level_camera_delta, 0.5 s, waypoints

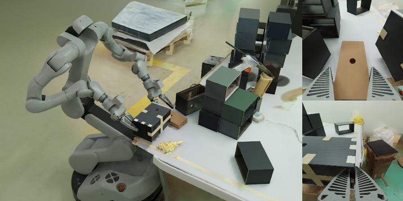R -80 1150 1403, 75 53 -40, -46 -1 -89, 11. L 99 1215 1650, 53 73 -44, -64 0 -77, 113. Camera 1264, 0 56 83, 100 0 0

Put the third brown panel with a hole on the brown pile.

R498545504500501501489 L484454520500500500501
